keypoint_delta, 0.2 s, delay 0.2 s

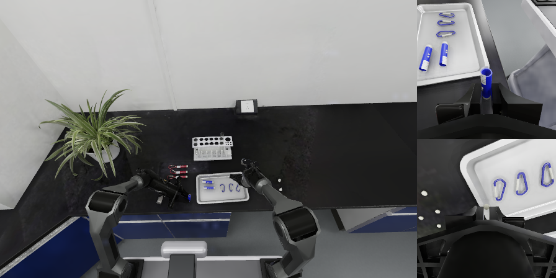R 155 857 417, 3 95 32, -95 -7 29, 7. L -130 877 351, 75 64 -17, -17 -7 -98, 12. Camera 921, -2 77 63, 100 3 0

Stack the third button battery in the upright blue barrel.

R439480507477504493484503485 L500500500502501512498499488
